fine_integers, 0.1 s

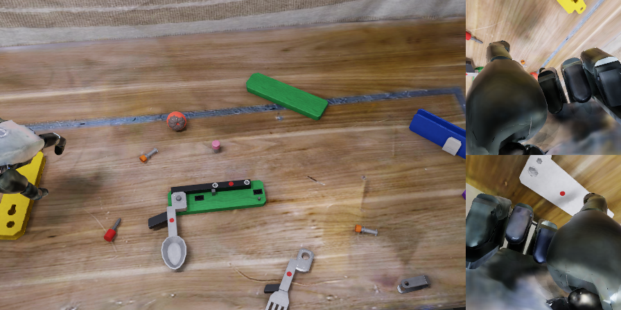R 474 -685 66, 27 1 -96, -4 100 0, 62, tips -17 -124 248, -16 -198 249, 5 -144 145, 30 -140 147, 46 -147 132. L 555 287 141, 20 -6 -98, 92 -32 21, 64, tips -53 129 237, -52 204 234, -22 150 141, 1 149 140, 15 160 128. Camera 29 42 881, 57 -9 -82, -15 -99 0
47447,-68504,6553,-548,28676,10,6184,-1719,-12393,24762,-1570,-19770,24851,471,-14396,14534,2980,-13956,14666,4637,-14719,13242,55541,28679,14087,24190,17139,1910,6421,-5320,12858,23675,-5178,20429,23414,-2176,14975,14149,90,14898,14034,1518,15989,12812

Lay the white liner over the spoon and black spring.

47454,-68347,6128,-547,28699,102,6459,-1713,-12408,24762,-1562,-19747,24851,471,-14396,14534,2980,-13956,14666,4632,-14728,13236,55538,28675,14092,24194,17140,1912,6609,-5305,12898,23675,-5152,20359,23416,-2177,14976,14148,90,14898,14034,1517,15990,12811
